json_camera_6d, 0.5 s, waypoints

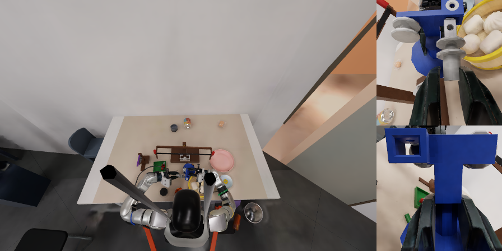R -8 298 924, -99 -11 9, 10 -99 -7, 20. L -66 316 897, 92 3 40, -8 99 12, 16. Camera 1077, 0 -63 -78
{"right": {"position": [-0.008, 0.298, 0.924], "rotation": [-0.098, 0.058, -0.993, 0.100, -0.993, -0.068], "gripper": 0.020}, "left": {"position": [-0.066, 0.316, 0.897], "rotation": [0.395, 0.138, -0.908, -0.080, 0.990, 0.115], "gripper": 0.016}}

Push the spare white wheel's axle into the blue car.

{"right": {"position": [-0.007, 0.298, 0.924], "rotation": [-0.102, 0.057, -0.993, 0.101, -0.993, -0.067], "gripper": 0.000}, "left": {"position": [-0.056, 0.319, 0.895], "rotation": [0.406, 0.139, -0.903, -0.086, 0.990, 0.113], "gripper": 0.000}}
